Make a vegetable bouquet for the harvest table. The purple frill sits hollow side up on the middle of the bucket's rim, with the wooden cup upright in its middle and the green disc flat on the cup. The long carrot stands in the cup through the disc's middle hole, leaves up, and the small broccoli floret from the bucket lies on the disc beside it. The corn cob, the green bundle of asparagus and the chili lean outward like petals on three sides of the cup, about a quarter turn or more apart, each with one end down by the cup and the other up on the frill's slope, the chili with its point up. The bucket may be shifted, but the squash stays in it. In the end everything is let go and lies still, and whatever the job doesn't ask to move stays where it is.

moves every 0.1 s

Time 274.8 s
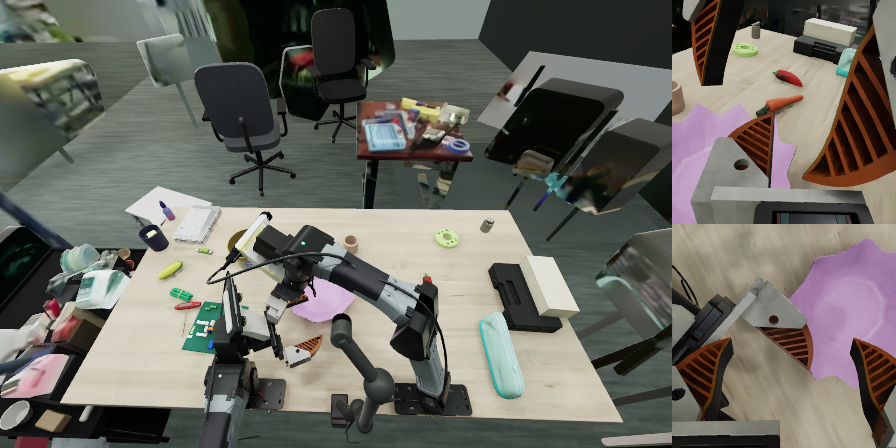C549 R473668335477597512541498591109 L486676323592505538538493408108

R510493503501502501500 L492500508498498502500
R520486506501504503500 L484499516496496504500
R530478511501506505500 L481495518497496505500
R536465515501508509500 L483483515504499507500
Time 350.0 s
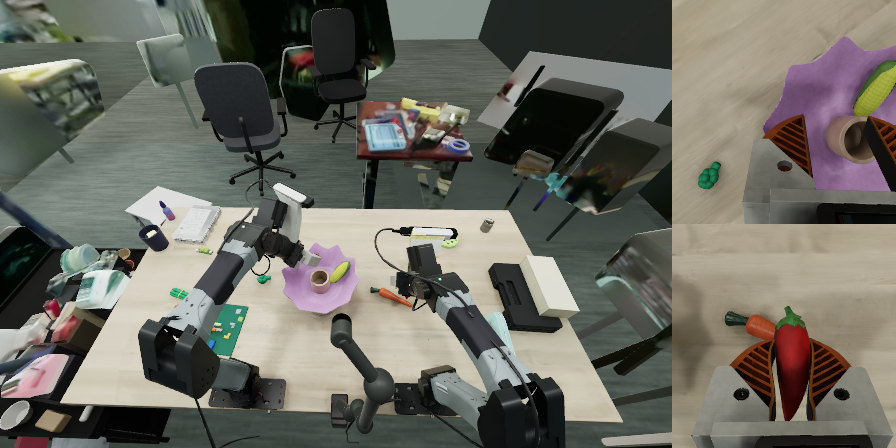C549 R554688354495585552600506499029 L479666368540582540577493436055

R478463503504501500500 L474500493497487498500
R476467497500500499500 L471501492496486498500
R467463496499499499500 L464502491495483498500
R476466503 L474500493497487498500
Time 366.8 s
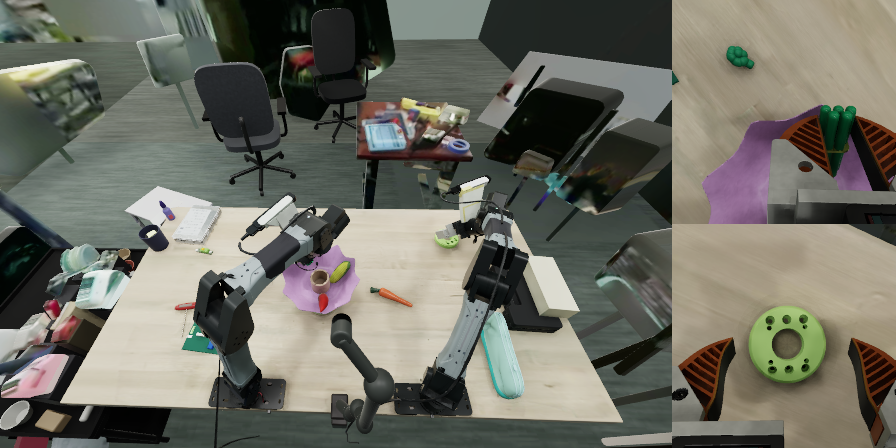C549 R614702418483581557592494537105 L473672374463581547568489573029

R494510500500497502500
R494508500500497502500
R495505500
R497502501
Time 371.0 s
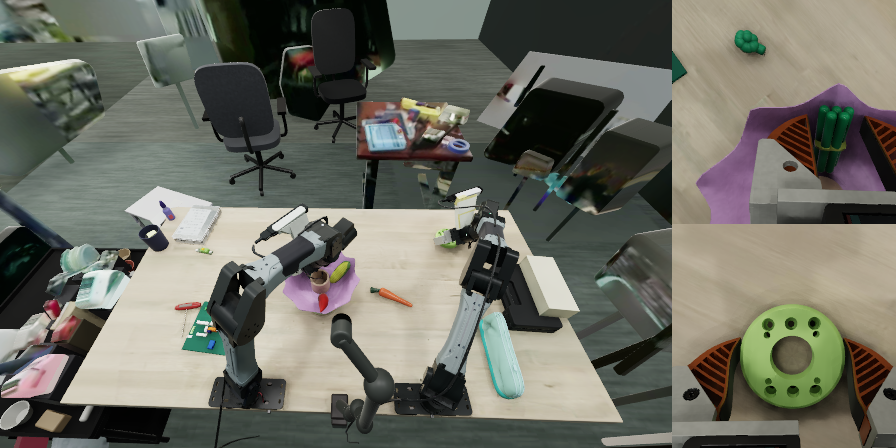C549 R614718420477584549592503539091 L475685371458582539570502571048

R500497501501500500495
R500497502501500500495
R499487501502499500495 L500487501504500497500
R499477501503499499506 L501475501507500495500
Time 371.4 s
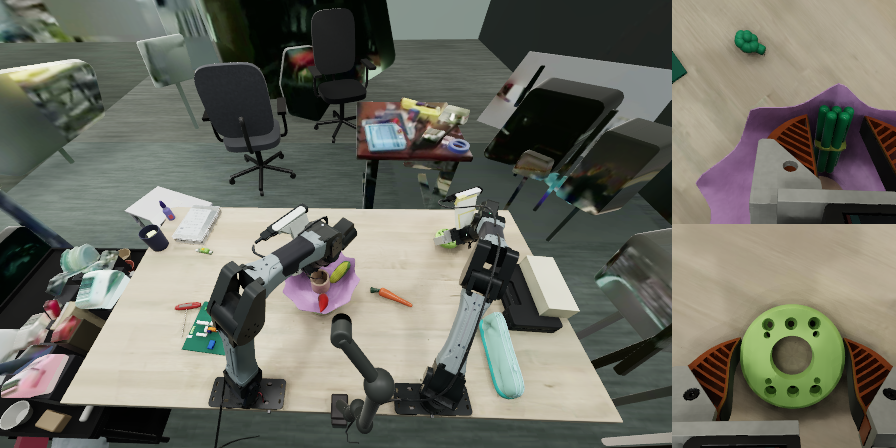C549 R613718420476584548592503539091 L475684371458582539570502571048

R488464494504497499500 L500459501510503493500
R478451487505495499500 L500443502513506491500
R470444480506494499500 L498445503511511493500
R465438481508492498500 L496455505507515496500
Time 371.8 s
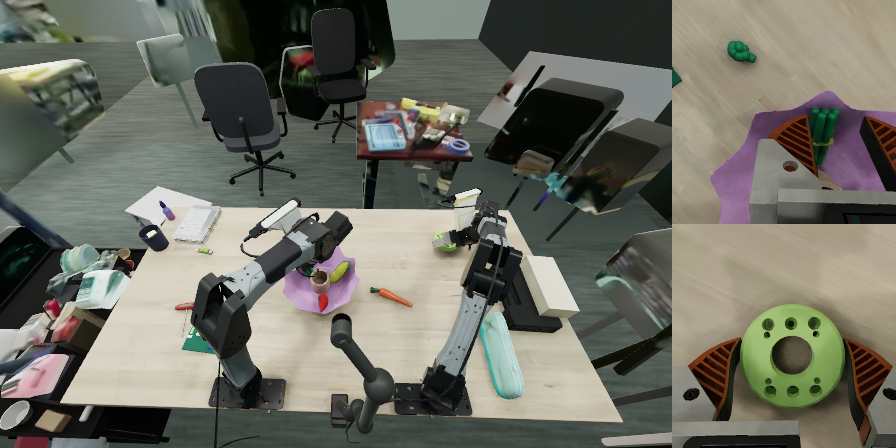C549 R609714414474585545591507541091 L475673371466581548574491567048

R461438484509491498500 L495466506503518500500
R469450491509492498500 L494477504501515501500
R469458487507493498500 L491481503501515501500
R468463482506493498500 L487483503500517501500
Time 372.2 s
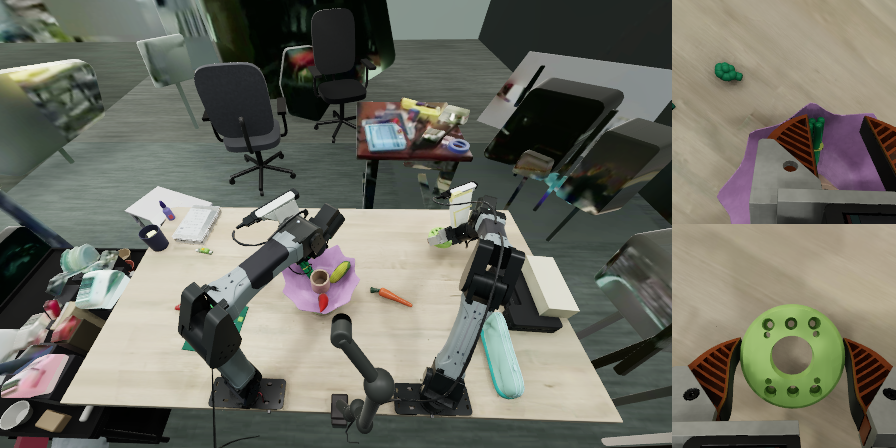C549 R600705409471584546589506546091 L474667373473579554582490556048

R464460478506493498500 L481485501499518503500
R471459487508494498500 L485488499499515503500
R470457487509493498500 L487492498499517503500
R468459483508493498500 L486495499499518503500
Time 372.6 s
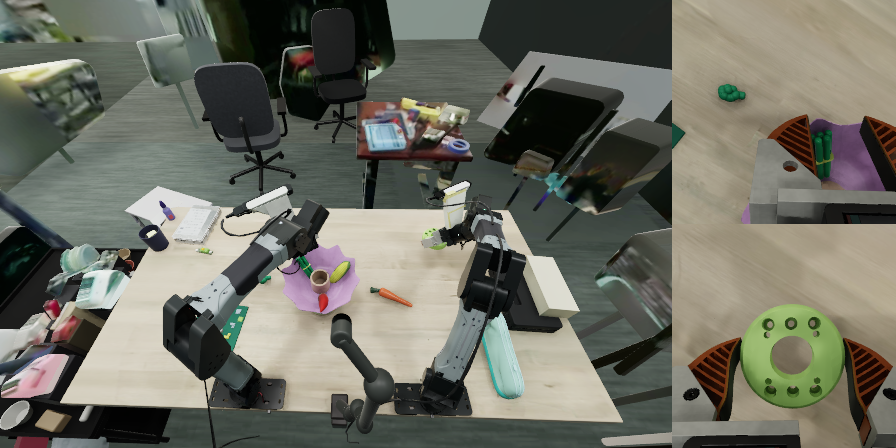C549 R593699405469583546587505550091 L469665375478579558588492546048

R463461477507493498500 L481495499498520503500
R469464484507494498500 L487494498499516503500
R469464483507494499500 L489495498499517503500
R468466479506494499500 L488497498499519503500
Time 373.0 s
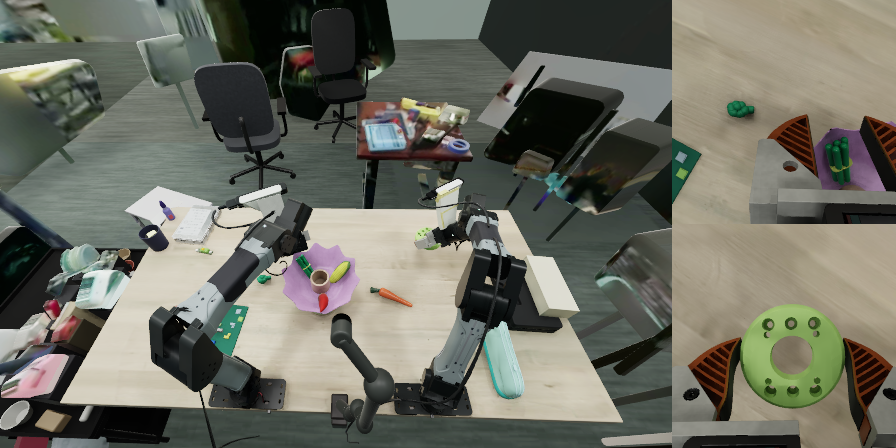C549 R583692399466582546583503555091 L463665376484579559595495532048

R462466473505493500500 L483498498499520503500
R469469480505494500500 L489496497500517502500
R469469480506495500500 L492496497500518502500
R468471477505495500500 L491498498500520502500
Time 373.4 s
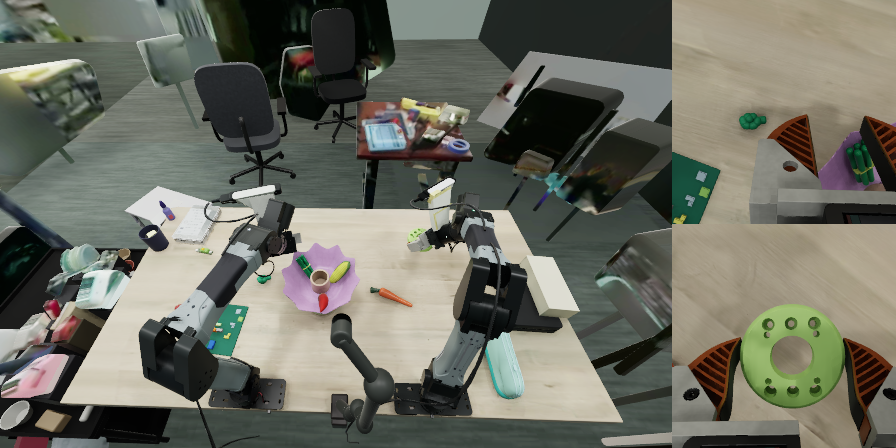C549 R574687394464582545580503560091 L458666377490579560598498519048

R462470471505494500500 L486500498500521502500
R470472479505496500500 L492498497501518501500
R471472478505496500500 L494498497501519501500
R470475475504497500500 L494499497501520502500
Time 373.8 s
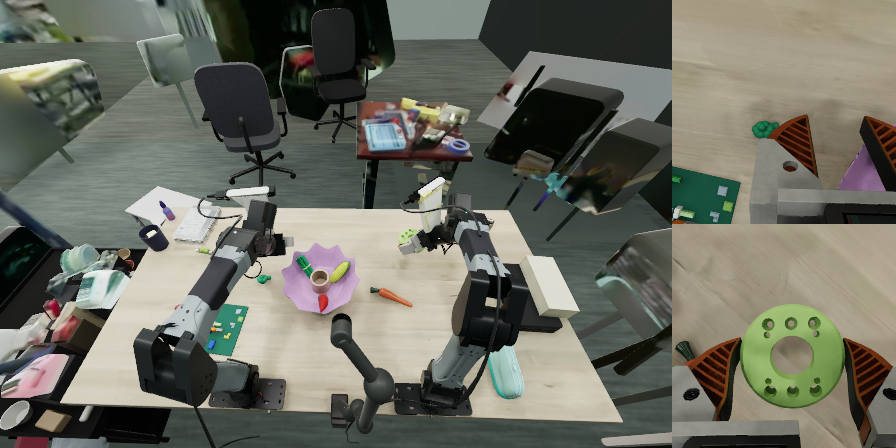C549 R564682389461581544576502565091 L453667377497580560600500505048

R464476469503496500500 L489500498501521502500
R473477476504497500500 L495498497502518501500
R475477477504497500500 L496498498503519501505
R473480474503497500500 L496499498503521501505
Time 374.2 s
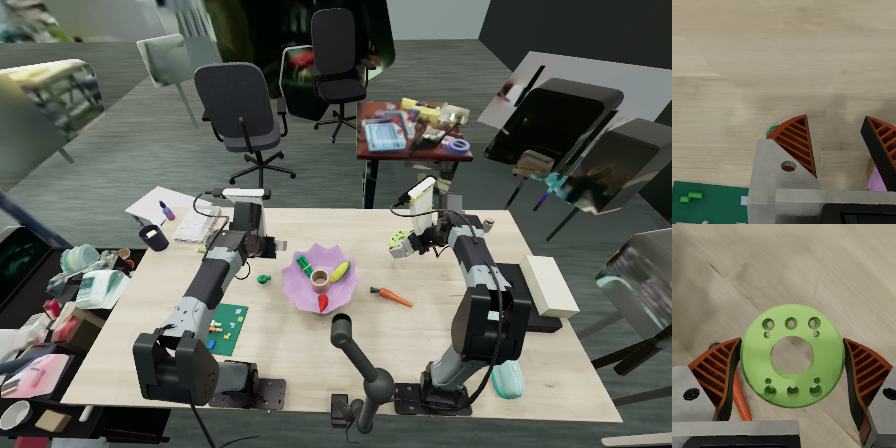C549 R555677383458580543573502569091 L448670377502581559600503492051

R466479469503496500500 L492501497503522502500
R474480476504497499500 L497500497503519501500
R476480476504498499500 L500501498503520501500
R475483473503498499500 L499503499503521501500
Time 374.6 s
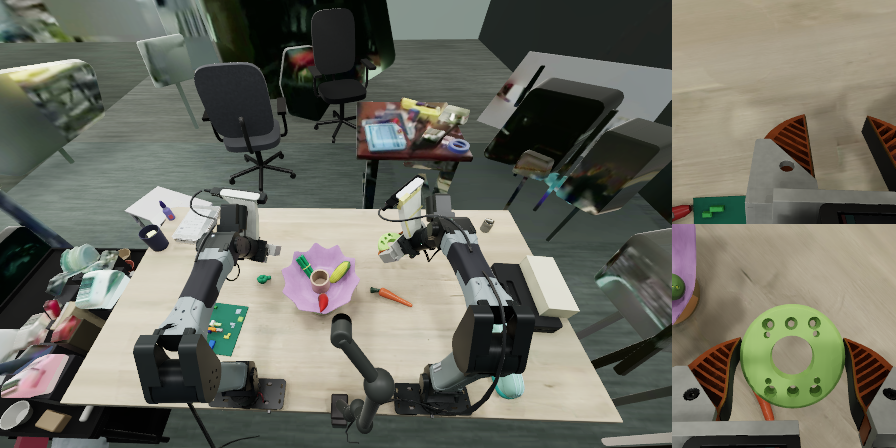C549 R546673378455579542569501572091 L444672377508581557598505479052

R469483468503497499500 L495506499503522501500
R477484475504499500500 L499506499502518501500
R478484476504499500500 L501509500502519501500
R477486474503499499500 L501511500502520500500
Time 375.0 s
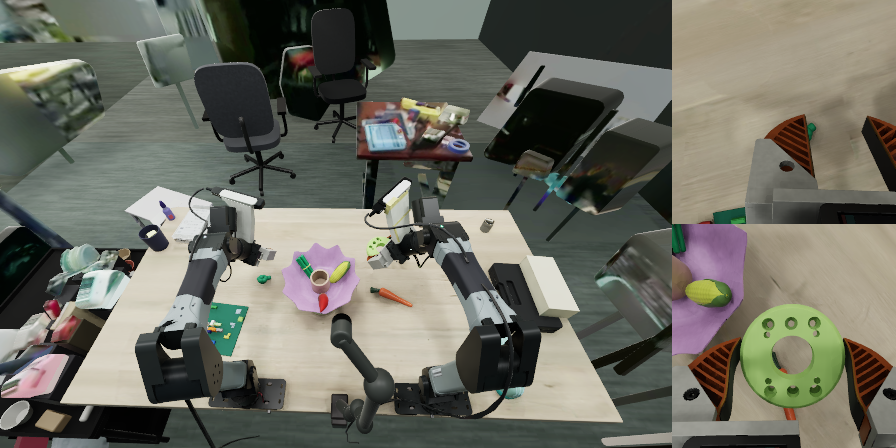C549 R535669371453579540565501576091 L441674377515581556593508464052

R470486470503498499500 L497514500501521501500
R480487476503499500500 L500511500502518500500
R481488476503500500500 L503510500502519500500
R479490475503500500500 L502511499503520500500
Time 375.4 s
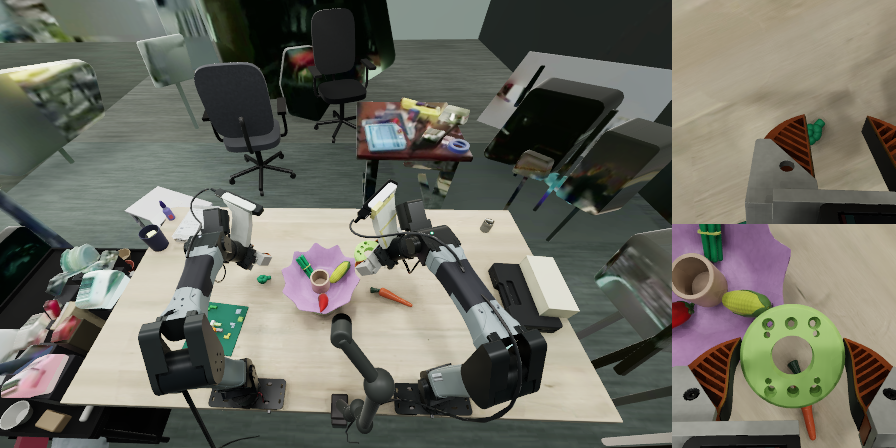C549 R525666364451578538561500579091 L439679377521583552586509451052

R471490469503498500500 L500514499502521500500
R481490477503499500500 L502510499502517500500
R481492479504500500500 L504511499503518500500
R479495478504500500500 L504512499503520500500
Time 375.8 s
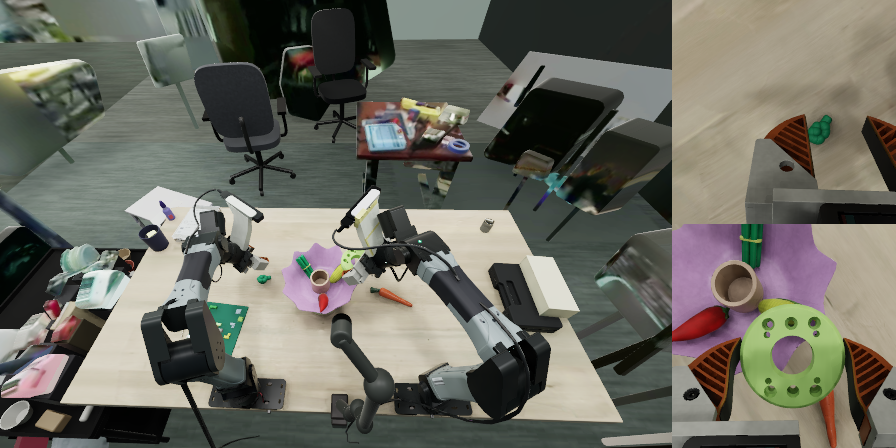C549 R515666357449579534556500583091 L437683377526583549578512438052

R472496472505499501500 L502516498502521500500
R476505476505499501500 L503521498502525500500
R484512482505500501500 L504520498502526500500
R494513488504502501500 L505514498503522500500
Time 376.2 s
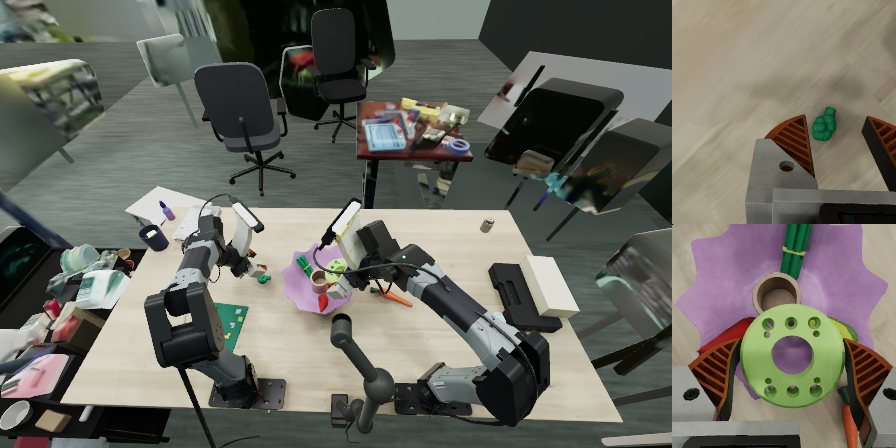C549 R505669351447578533551499586091 L436691377532585541566511426052

R501506493503503500500 L505511500504522500500
R504495497504503501500 L505509502505521500500
R503490499505502502500 L504510503504521499500
R503490499505502502500 L503502504505516498500
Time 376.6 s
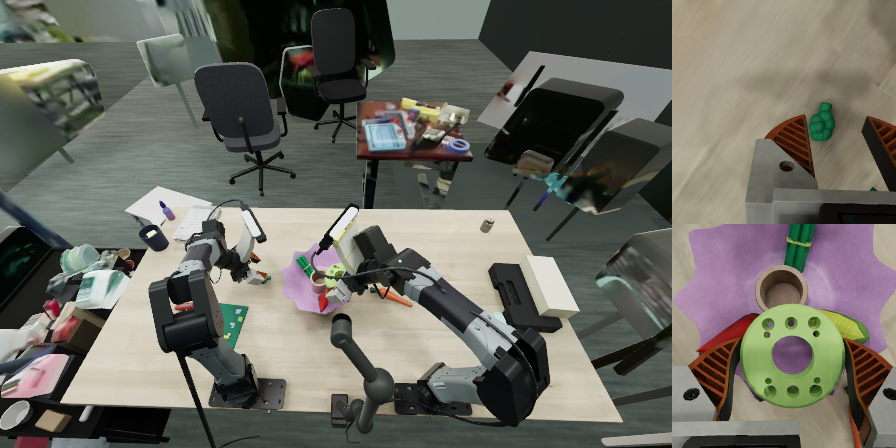C549 R505673349448579532552500585091 L436699375537587531549510413052

R503490498505502502500 L502497507507514498500
R503490498505502502500 L502493509508512498500
R502491498504501502500 L503494509507511498500
R501496499 L502496509506511498500
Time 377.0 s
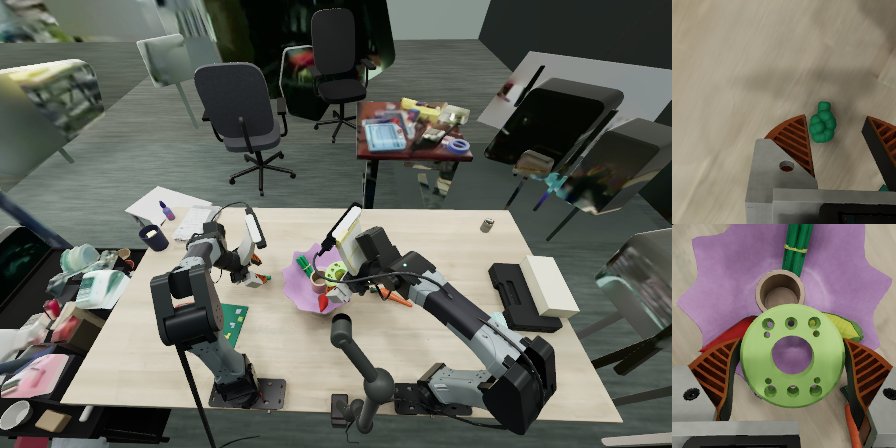C549 R505670349447577536553497585091 L436702374539588529540512409052

L502496509506511498500
R501503500 L502496509506511498500
L502494508506509497500
L502491509506506497500
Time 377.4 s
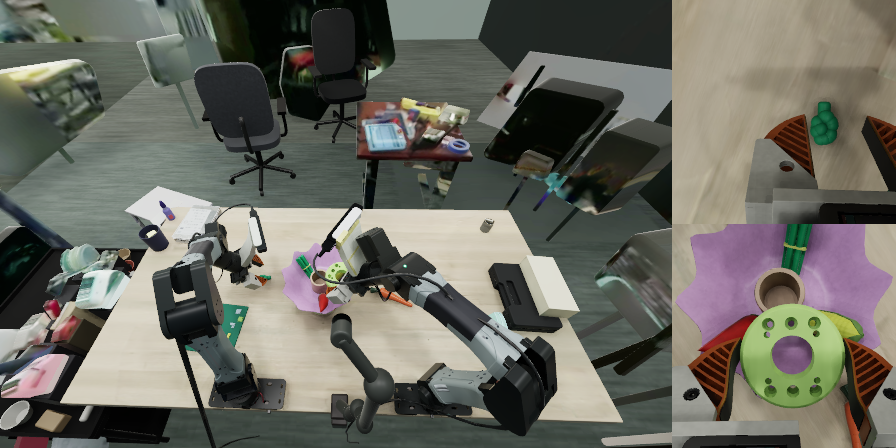C549 R505670349447577536553497585091 L436704374540588525531513406052

L502489509506504496500
L502488509505502496500
L502488509505502496500
L502488509505501496500
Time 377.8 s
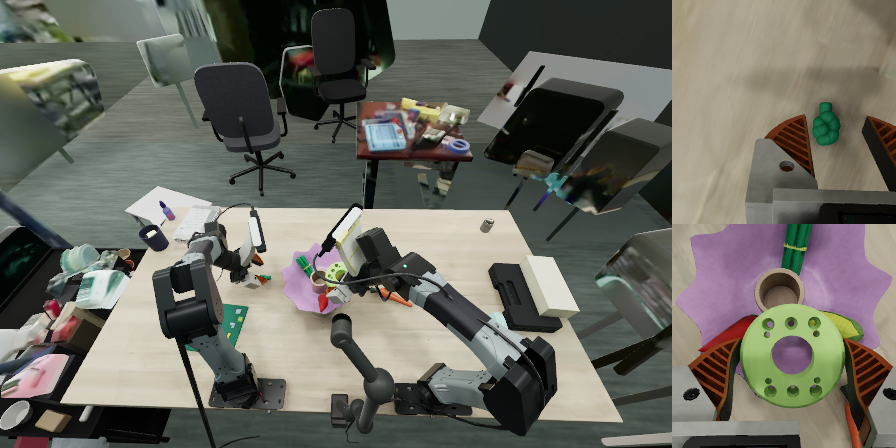C549 R505670349447577536553497585091 L436704375541588526530514406052

L502490507504501496500
L502494504503501497500
L502496502
L501499501
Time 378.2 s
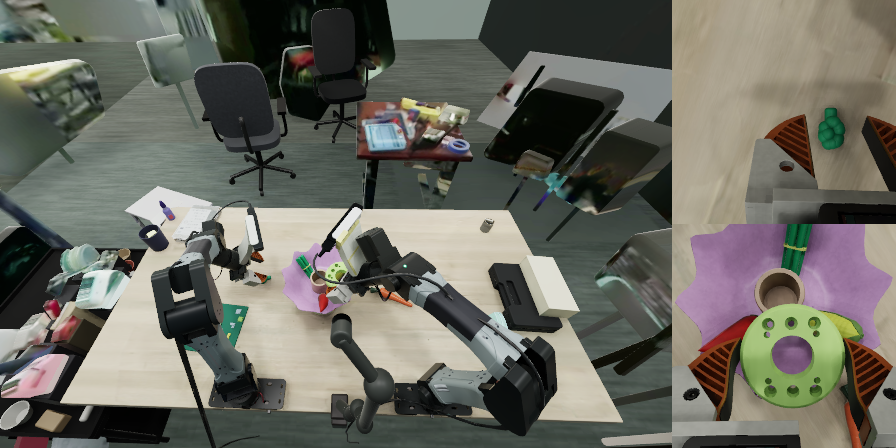C549 R505670349447577536553497585091 L437702377544585528529516406052

L500500500
hold
hold
R491502503499499499500 L498509498494497498500
R482504506498498498500 L497518497489495496500
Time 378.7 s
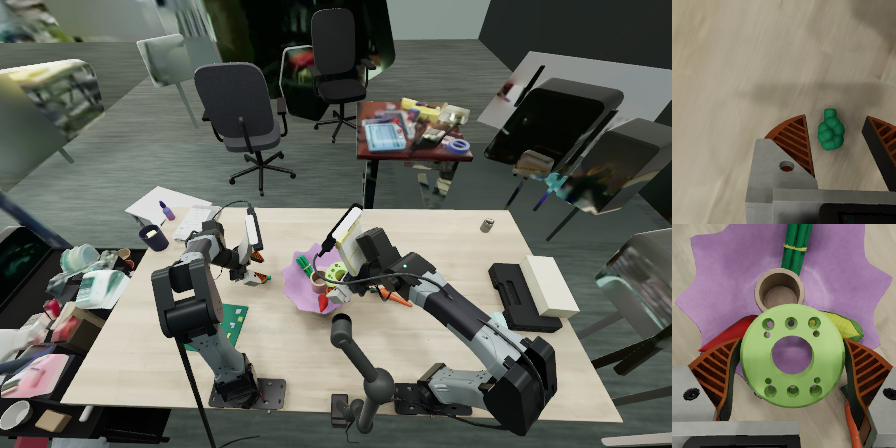C549 R505671349447577535553497585091 L437703377545585526530514405052

R475506510497497497500 L497526498487493495500
R470505513497497496500 L497529498487492495500
R470503513497497497500 L498526498491493496500
R472503512497497497500 L498521500495495498500
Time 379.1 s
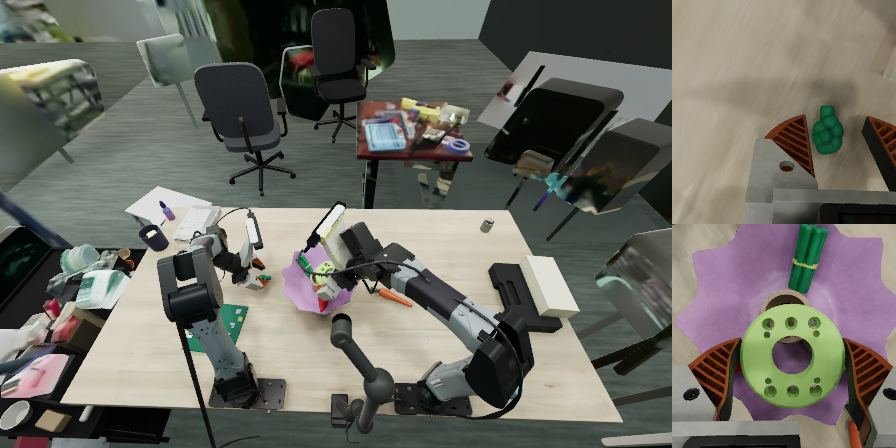C549 R497674353449580530549499587091 L436712376548586518534501406052

R480503509497498497500 L499514499497496499500
R483504506497498497500 L501513498497497499500
R484504505497498497500 L502513496497498499500
R484504504498498498500 L502514495497498499500
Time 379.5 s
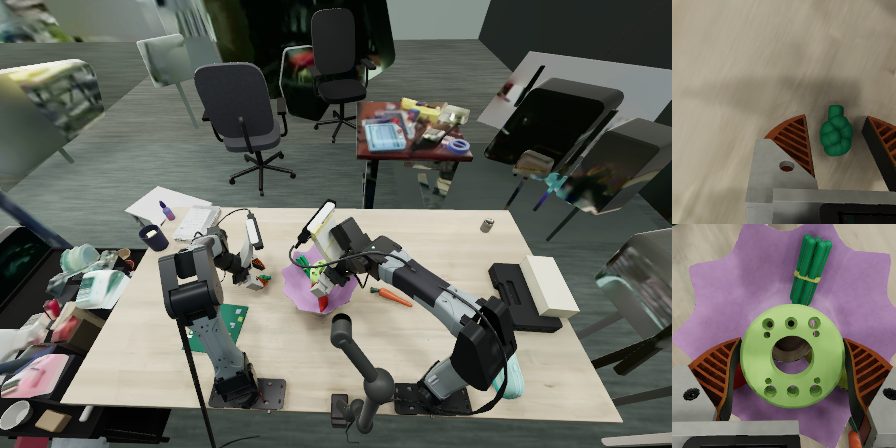C549 R493676355450583526548501588091 L436714377547586519535501406052

R486505503498498498500 L502513494497498499500
R488505502 L503512493497498499500
R488505503 L503511491496498499500
R489505503 L504510490496498499500
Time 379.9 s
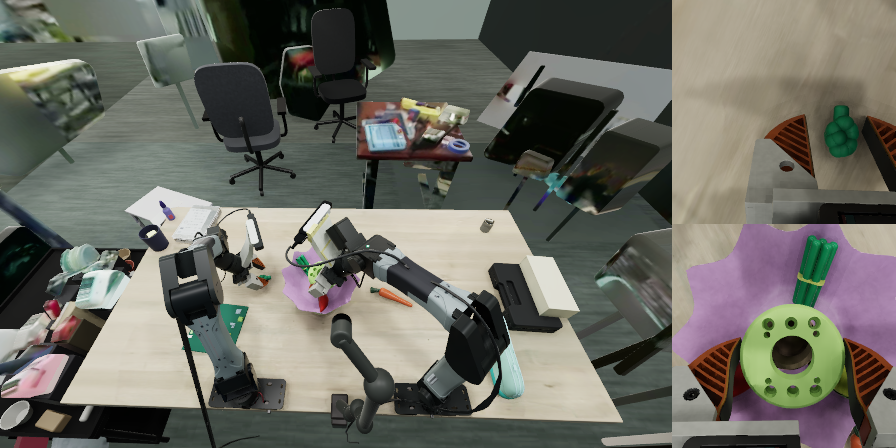C549 R492678355451584525547501588091 L435714378547586520535502406052

R489506503 L504510490496498499500
R491505502 L504510490496498499500
R492505500 L503509491496498499500
R494506500 L503507493496498499500
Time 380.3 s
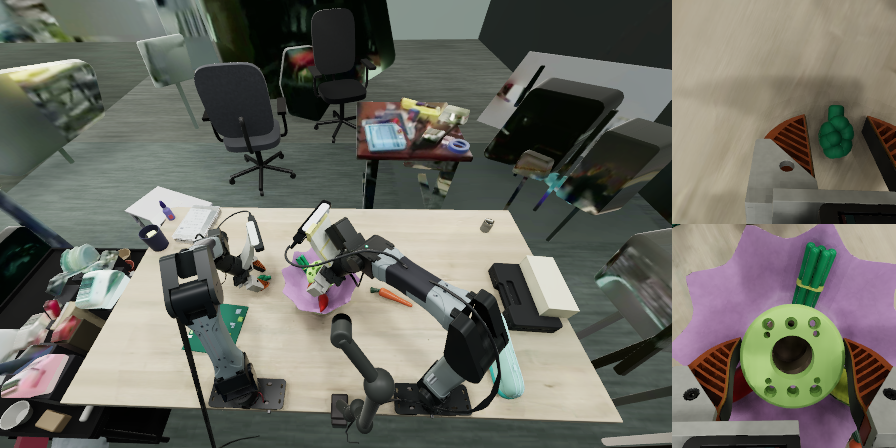C549 R491678356450583526547501588091 L436716376547586518536500407052

R494506500 L501504496
R494506500 L501503497
R494506500 L501503498
R495504500 L500502499
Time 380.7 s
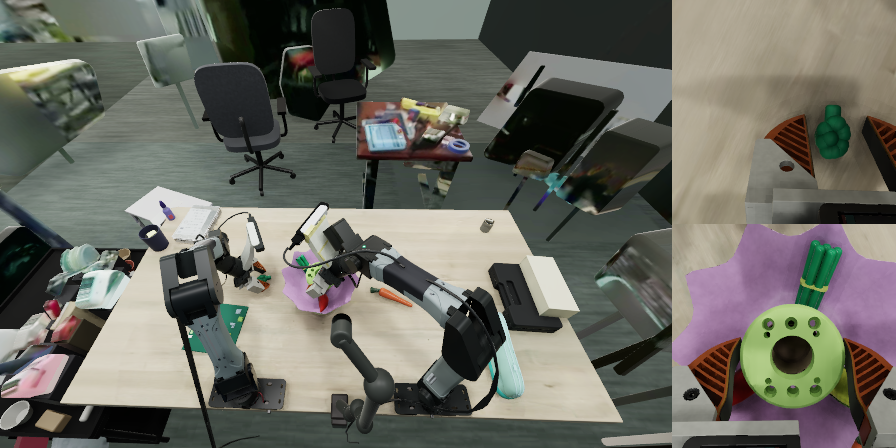C549 R490680356451584524546502589091 L436717375548586517538498407052

R496499501
R498496502
R498496502
R499497502
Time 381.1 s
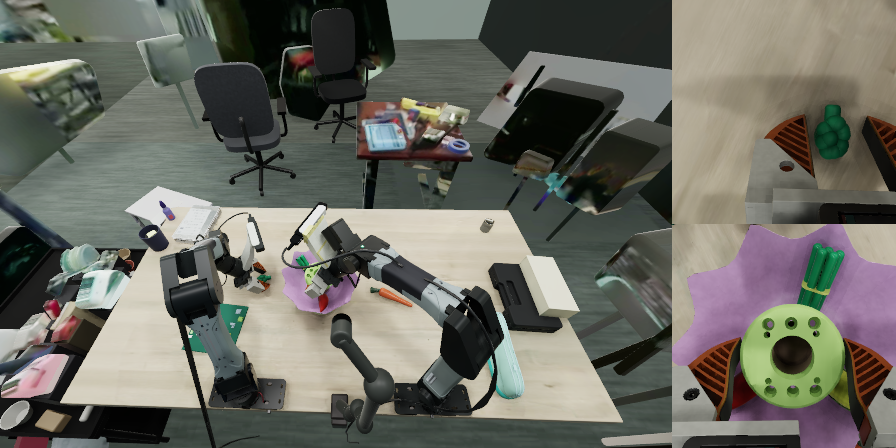C549 R489680356451584524546502589091 L436717375548586517538498407052

R500498502
hold
hold
hold
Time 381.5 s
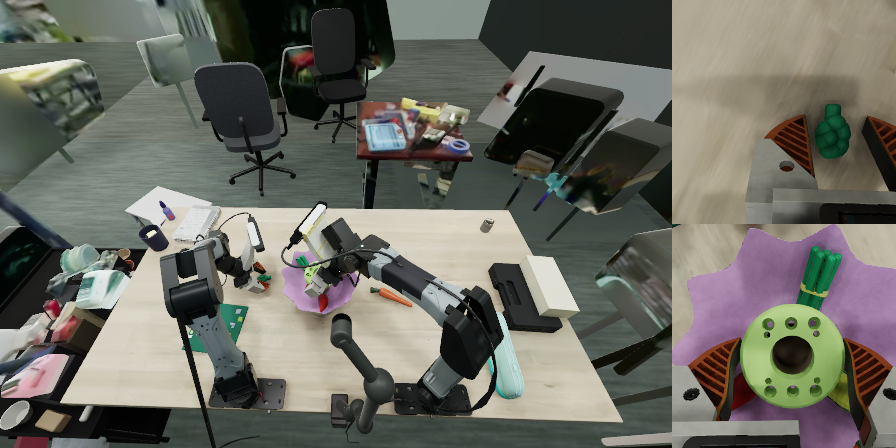C549 R489680356451584524546501589091 L436717375547586517538498407052

R501500500500500499518 L500499501501501500495
R501500500500500500518 L500499501501501500495
R501501499500500500511 L500499501501501500491
R501502498 L500499501501500500491
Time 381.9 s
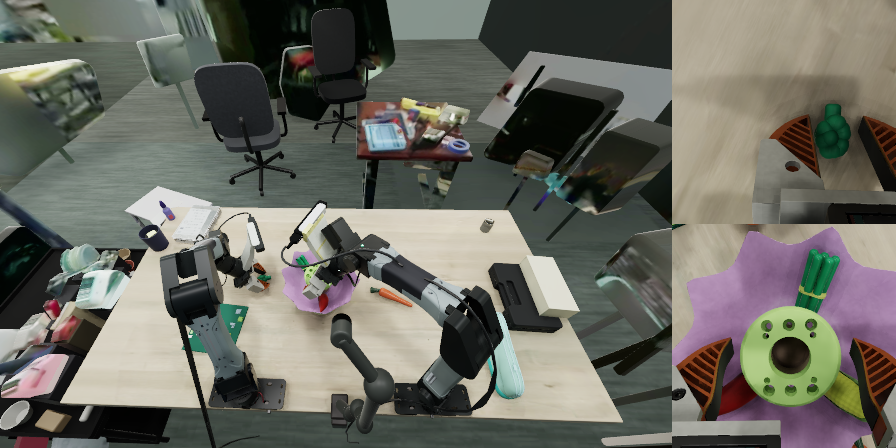C549 R489679357451583525546501589108 L436717375547586517538498407043

R501502498 L500499501501500500491
R501502499 L500499501500500500491
R501502499 L501499500500500500491
R501502499 L501500500500500500491
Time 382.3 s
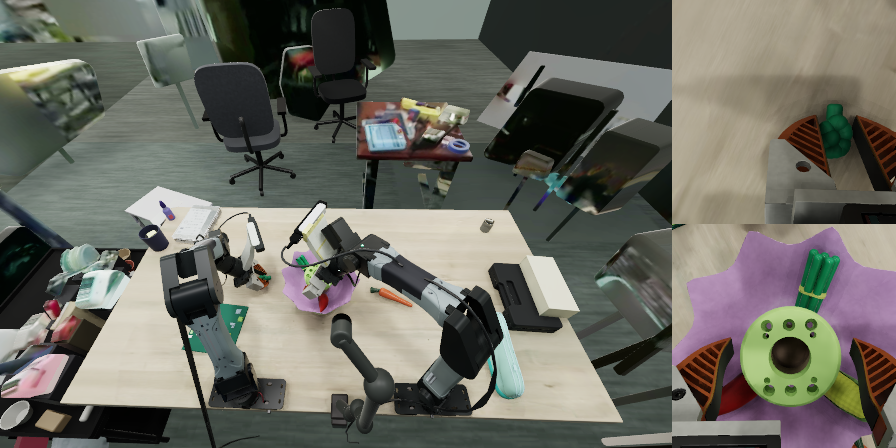C549 R489679357451583525546501589108 L436717375547586517538498407031

R501502499 L500499500500500500491
R501502499 L500499500500500500495
R501502499 L500500500500500500495
R501491499501500501500 L500490500503500501495
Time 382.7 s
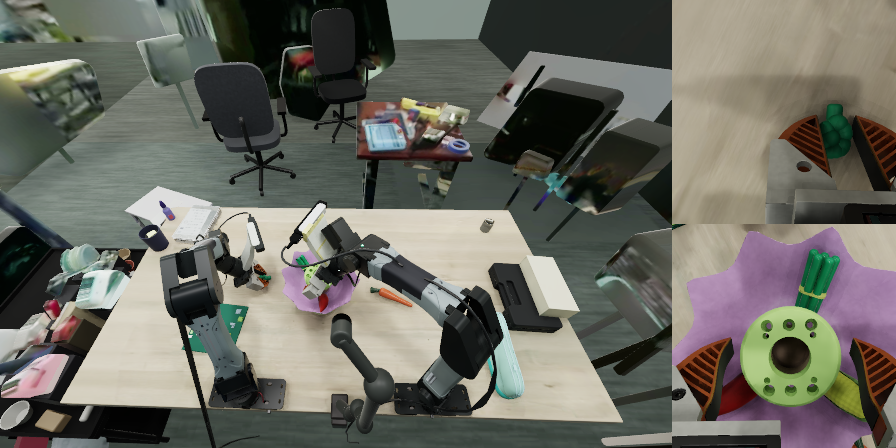C549 R489679357451583525546501589108 L436717375547586517538498407031

R501480499504500503500 L500480500506500502506
R511469490502499503500 L502462499506496501500
R522457482500498504500 L503444500506491500500
R530453483500497504495 L506439499506489498500
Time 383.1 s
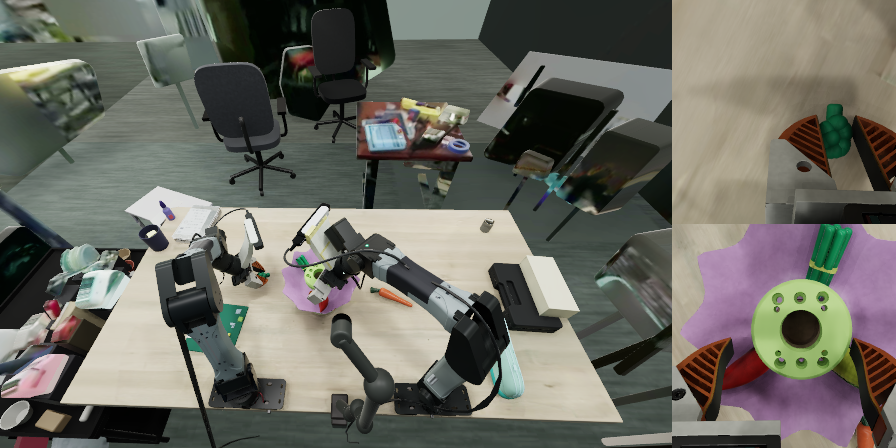C549 R494676351454586520546504589107 L436708374546586522541501409031

R532454489500496506495 L508441500506488497500
R536464493499496505495 L510445500505488496500
R524475495500496504500 L508458502504490497500
R523480497500495504491 L510457502505490497500
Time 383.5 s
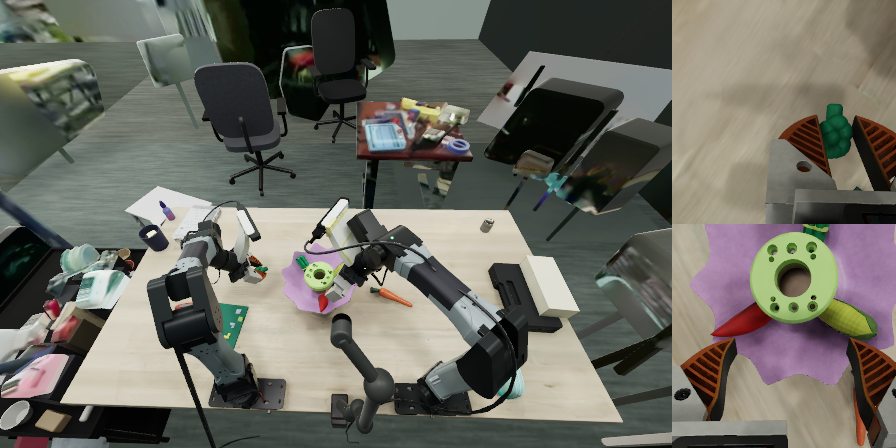C549 R506670347454587515546509588100 L438696372545585527550502413031

R529483498499494504491 L513453500505490497500
R538484499498494504491 L517447497506489496500
R525482501501494505495 L513455500506491497500
R522485503502493505491 L514456498506490496500
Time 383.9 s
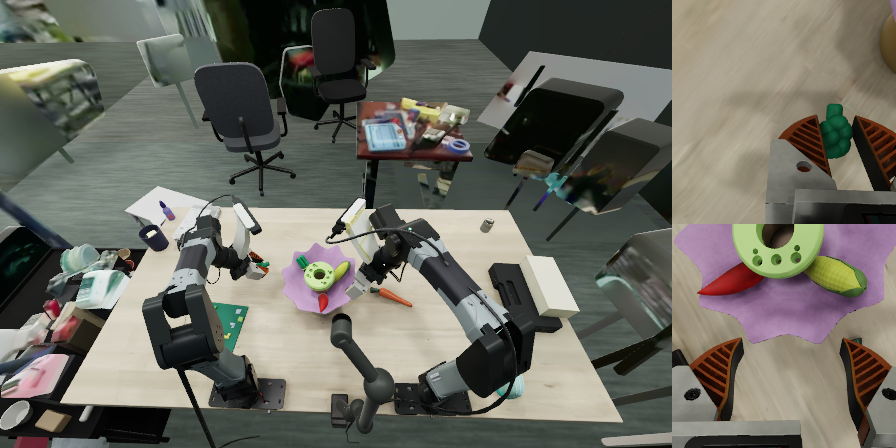C549 R518670346455589508546515588088 L442686370544584533557502418031

R527490504500493505491 L517457495504489496500
R535496505499493504491 L521452491504489496500
R523495506501493504495 L516459494505491497500
R519503509500492503491 L515461494505490497500
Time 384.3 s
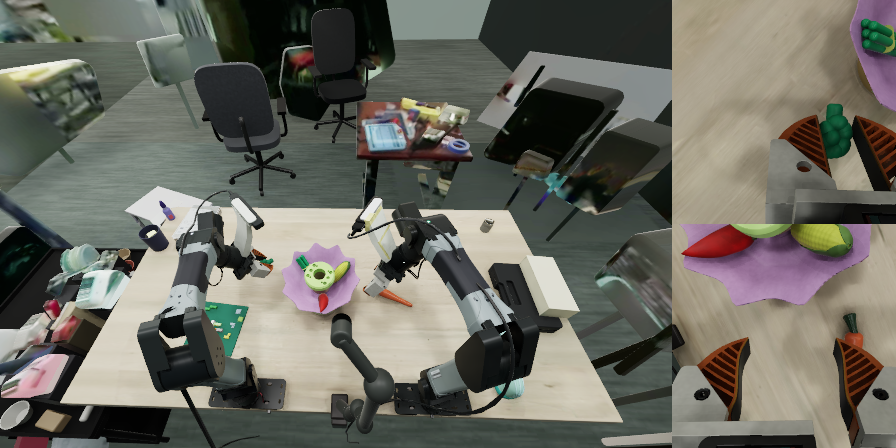C549 R529671346455589503544519588076 L448677366544582538564501423031

R521510511498492503491 L518461491504489497500
R528516514496493502491 L522457487504488497500
R520511511498494502494 L515464490504489498500
R515514512499494502491 L515466490504488498500
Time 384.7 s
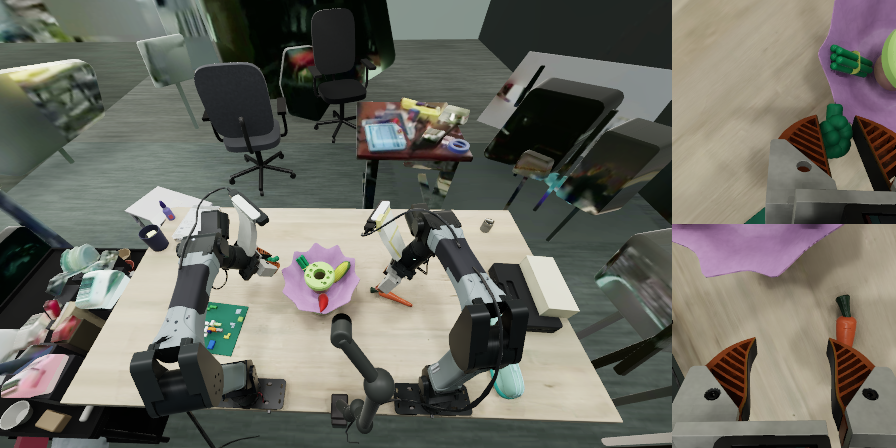C549 R537677349456590496541525588063 L454668362543579542569501428031

R514519514498494502491 L518468487502487498500
R517528516495495501493 L522464483503486497500
R513523512496496502500 L514469488503487498500
R509524513497496501500 L513472488504486498500
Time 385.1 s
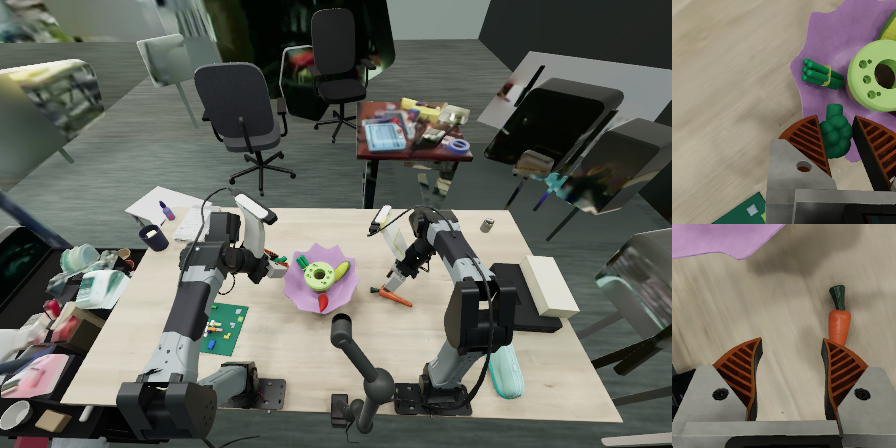C549 R541685352456589488538530587055 L462662357542578546574500433031

R506528515497496500500 L517476486503486498500
R506538517495496499500 L522475482503485498500
R504538516494497499500 L520482482503484497500
R502531513495497499500 L515490485503483497500
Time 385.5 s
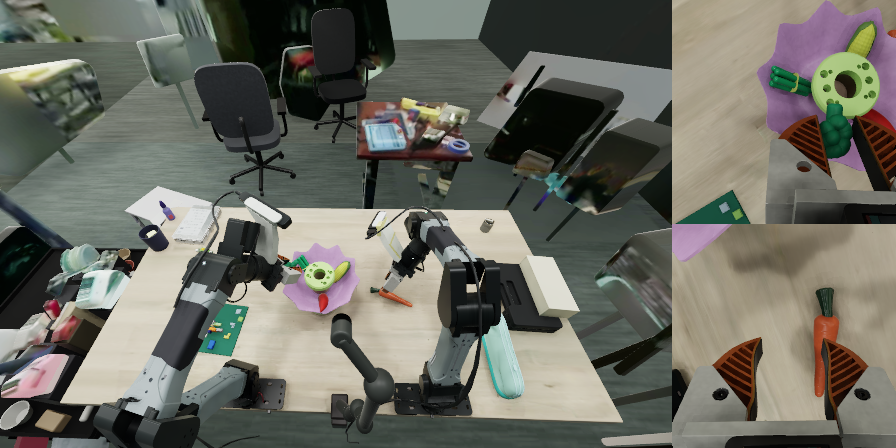C549 R542697356458589480536536586055 L472656350540577550578500437031

R500524512497498500500 L509497489503483497500
R500514512 L501503492501485499500
R501505510 L496508498500486499500
R501500508 L494509501501487499500
